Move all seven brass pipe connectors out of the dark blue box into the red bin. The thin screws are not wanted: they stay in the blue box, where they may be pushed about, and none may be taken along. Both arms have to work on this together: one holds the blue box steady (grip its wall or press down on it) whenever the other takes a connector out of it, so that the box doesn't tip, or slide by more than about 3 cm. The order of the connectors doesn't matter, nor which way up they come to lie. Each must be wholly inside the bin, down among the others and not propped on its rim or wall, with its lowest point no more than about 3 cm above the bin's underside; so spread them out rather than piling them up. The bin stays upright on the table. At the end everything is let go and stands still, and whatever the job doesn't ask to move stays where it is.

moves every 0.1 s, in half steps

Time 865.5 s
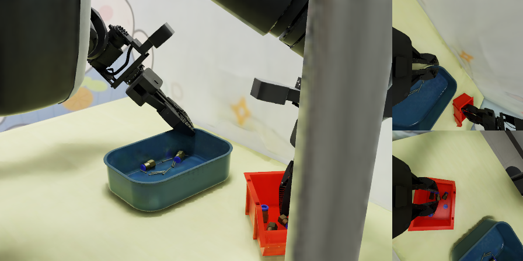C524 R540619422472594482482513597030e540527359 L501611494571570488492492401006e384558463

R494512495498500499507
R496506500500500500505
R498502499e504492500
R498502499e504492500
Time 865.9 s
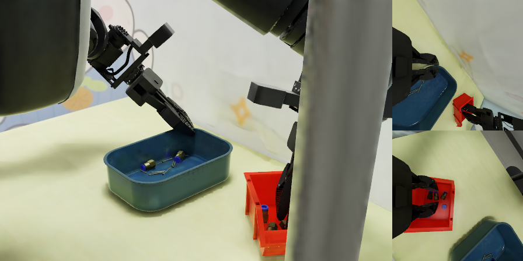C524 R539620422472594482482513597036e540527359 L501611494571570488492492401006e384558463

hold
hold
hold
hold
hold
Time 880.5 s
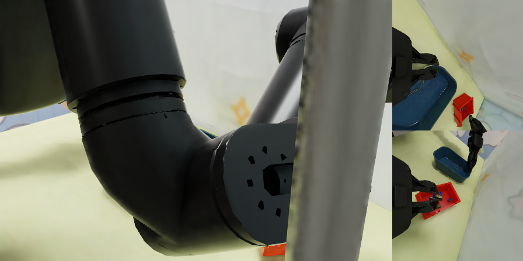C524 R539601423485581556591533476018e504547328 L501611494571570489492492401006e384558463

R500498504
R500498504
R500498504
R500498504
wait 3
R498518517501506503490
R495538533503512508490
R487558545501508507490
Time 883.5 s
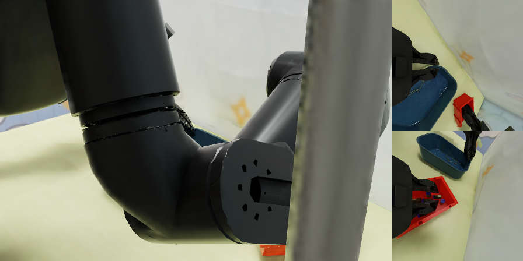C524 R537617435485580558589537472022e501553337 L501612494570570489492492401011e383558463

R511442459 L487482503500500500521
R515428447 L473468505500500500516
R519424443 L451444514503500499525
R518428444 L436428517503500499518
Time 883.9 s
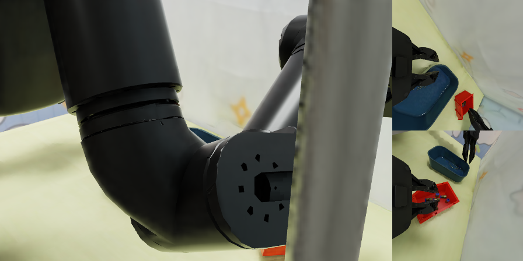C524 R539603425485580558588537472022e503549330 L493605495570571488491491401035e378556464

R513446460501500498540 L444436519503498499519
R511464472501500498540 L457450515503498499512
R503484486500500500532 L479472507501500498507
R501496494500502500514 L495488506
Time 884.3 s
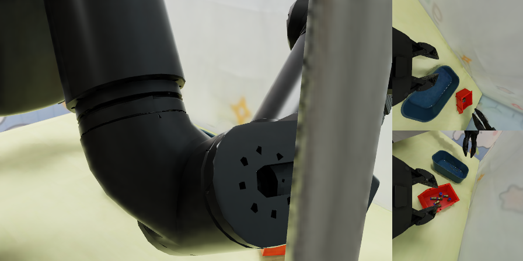C524 R541596420486580559589536472060e504547327 L486597497570571489492492401049e372553464

R496500498500500500505 L501496503
Re505494494 L502496501
L501496503
R502502496 L501496503
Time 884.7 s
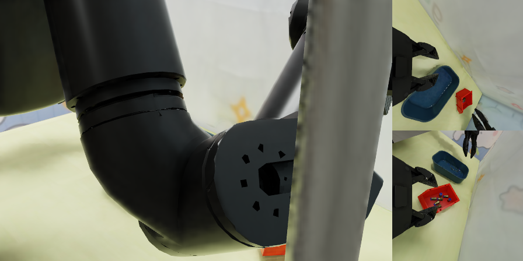C524 R541596420486580559589536472063e504546326 L486597497570571488492492401049e371553464

L502496501
hold
hold
hold
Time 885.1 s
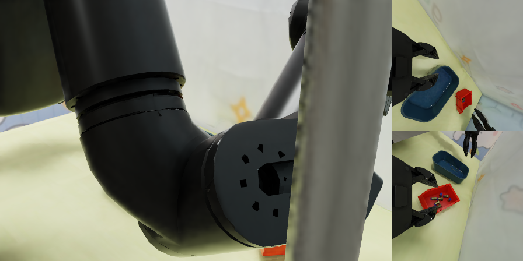C524 R540596420486580559589537472063e504546326 L486597497570570489492492401049e371553464

hold
hold
hold
hold
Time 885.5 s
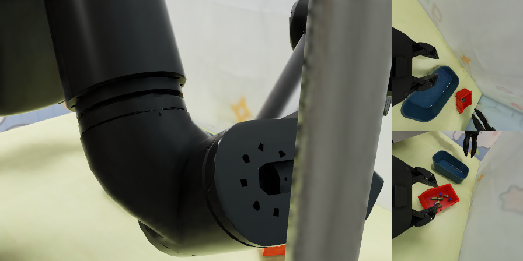C524 R541596420486580559589536472063e504546326 L486597497570570489492492401049e371553464

hold
hold
hold
hold
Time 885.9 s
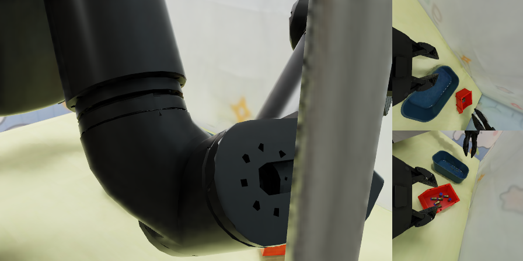C524 R541596420486580559589536472063e505546326 L486597497570570489492492401049e371553464

hold
hold
hold
hold
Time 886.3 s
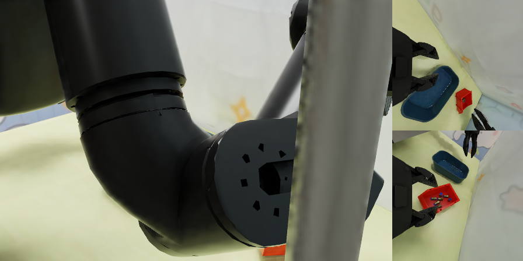C524 R541596420486580559589536472063e505546326 L486596497570570489492492401049e371553464

done
